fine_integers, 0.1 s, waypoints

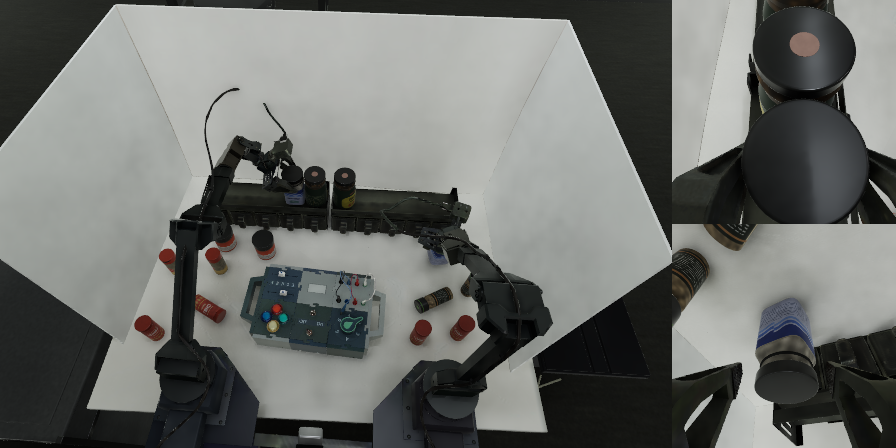R 381 -332 137, 38 -15 -91, 35 94 -1, 67. L 573 117 177, -1 -72 -70, -100 1 0, 62. Camera -161 -48 1096, 54 3 -84, 5 -100 0
38096,-33198,13728,4878,26874,-1118,6660,57306,11738,17722,17381,-17557,7334,6191

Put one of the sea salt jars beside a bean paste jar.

38427,-33327,14149,4886,26709,-1086,6660,57334,11714,17686,17402,-17555,7411,6660
